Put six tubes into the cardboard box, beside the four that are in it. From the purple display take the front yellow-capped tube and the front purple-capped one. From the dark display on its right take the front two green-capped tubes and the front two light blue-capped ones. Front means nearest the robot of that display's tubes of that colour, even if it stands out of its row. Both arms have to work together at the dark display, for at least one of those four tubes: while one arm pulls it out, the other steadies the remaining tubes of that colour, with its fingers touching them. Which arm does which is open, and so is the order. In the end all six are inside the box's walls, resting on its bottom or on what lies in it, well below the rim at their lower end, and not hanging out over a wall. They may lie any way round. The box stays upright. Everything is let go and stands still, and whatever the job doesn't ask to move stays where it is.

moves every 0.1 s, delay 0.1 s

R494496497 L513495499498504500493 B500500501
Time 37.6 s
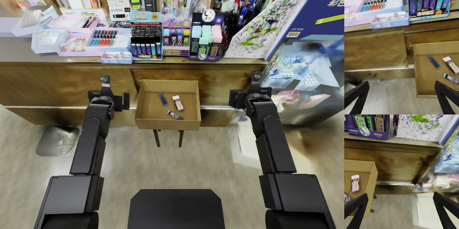C560 R575625353509549587599487497099e580606234 L440628352492552585599514500099e433607234

R490492493500500501500 L527490497496508500493
R485487491501499502493 L536481499498511500489
R480488489501499502493 L538477501499511500493
R478489490501499502493 L537476503499511500489
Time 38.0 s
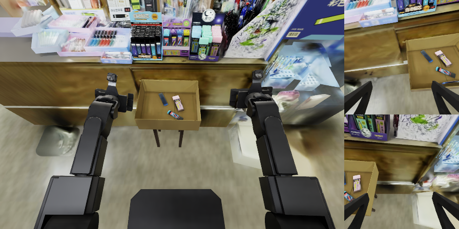C560 R573622351509550586599488497092e579607233 L449627350501559581598515488085e433606235

R479488490 L537475503499511499493
R481487490501499502495 L536475502499510499490
R480488490 L537476502499510499493
R480488490501499502495 L540476502499511499489
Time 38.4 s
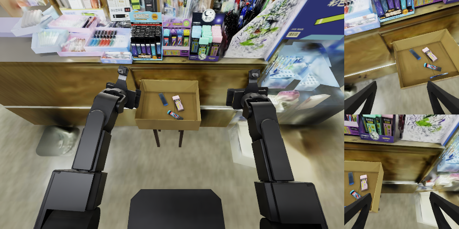C560 R567618347507550586599490497086e575608230 L461621350511564576596513475072e434606239

R480488490500499502500 L541476502499511499493
R481488489500499502494 L541476501499511499490
R481487490 L540477500498511498493
R481488489501499502494 L540477500498511498489
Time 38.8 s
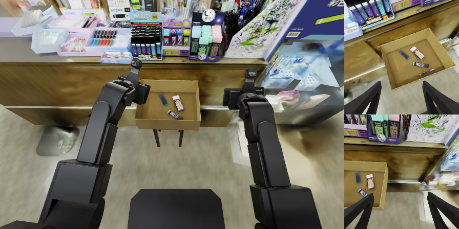C560 R561614344506550586600492498079e572609228 L474615349522568570591511460058e436605246

R480488490501499503500 L540476501499511499493
R481488489501499502495 L541477500499511499490
R481487490501499502500 L541477499498511499493
R481488489501500502495 L540477499498511498489
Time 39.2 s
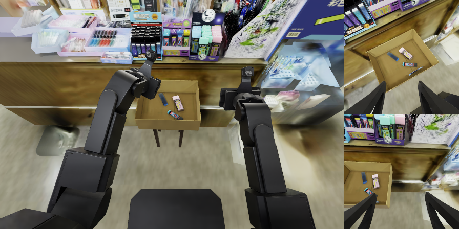C560 R554610341503550586600495499072e568609227 L487609349531572562585508448044e440604253

R482487490501500502500e497501496 L539477500499511498493
R480488489500499503494e500500497 L538480499498511499490
R482487490 L539482499497511500493
R492492493 L526490500498507500500
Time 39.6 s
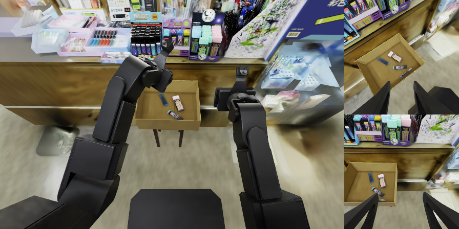C560 R548605338501551586600498500065e566609226 L499601348540574554577505436031e444601261

R492493493501499501500 L524491500498506499493e500492518
R489494492 L523494497496507500493e497490519
R488492492e501500499 L520492500499507503500
R490495494e504500501 L509495502500503501500
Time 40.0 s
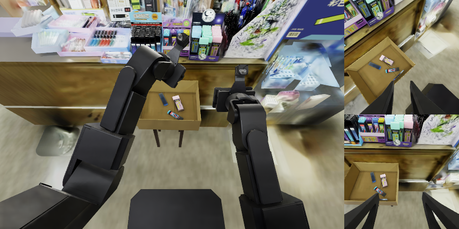C560 R545603336501550586600499499065e566610226 L508597348545575549571503430024e445598267

R492495496501499500493 L511499499498503500493
R498495496500500500493 L514498498498504500493e494491514
R498495496 L515494499499504500500e493489517
R496495496 L508495500500504503500
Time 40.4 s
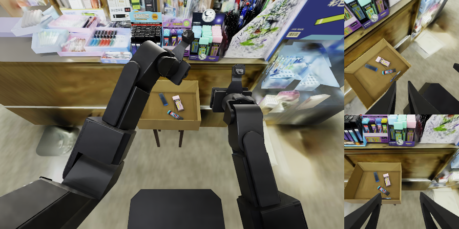C560 R543602335500551586600500500058e566610226 L514595347548575545568501426017e445596271

R496496496e507499501 L504499501499502502500
R496496496e509499502 L506500501499503501500
R496496497 L509498499499503501500e493491512
R499495498 L509497500499502501500e492490514
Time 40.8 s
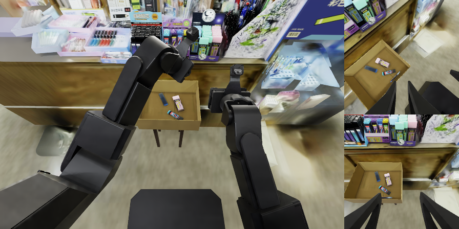C560 R541601333500551586600501500058e567609226 L515594347550576542566498425017e444594274

R499496499 L503499501501502502500
R501497499
R501497499 L499504499
R501497499 L499504499
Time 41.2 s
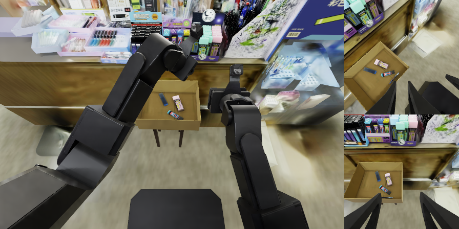C560 R541601333499551586600501500058e567609226 L516593348550576543565500424017e443592277

R501497499 L499504499
R501498500 L500503499
hold
hold
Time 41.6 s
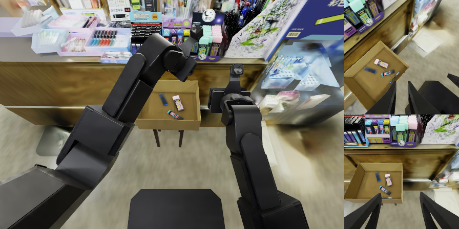C560 R541600333500550586600500500058e567609227 L516594348549576542565500424017e442592277

B505500500
B510501500
B515501499
B518502499
B520502499
B520502499
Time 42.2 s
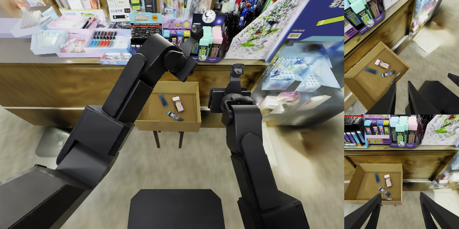C560 R538601333499550586600500501058e565610226 L514594347549576543566500425017e440592276

B520502499
B520502499
B520502499
B520502499
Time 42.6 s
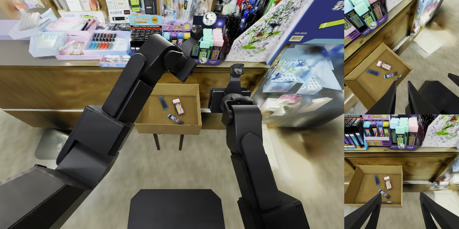C560 R543601332500550586600500500058e569610226 L518594347549576542565500424017e444593276

B521502499
B521503499
B521503499
B521503499
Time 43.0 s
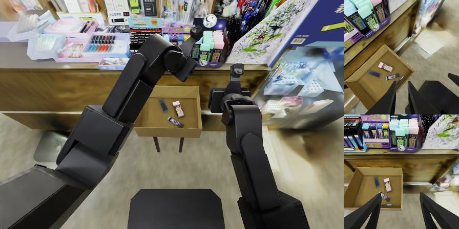C560 R542599335499550586600500501058e569608229 L517593349549576542565500424017e444591278

B520502498
B520502498
B520502499
B520502499
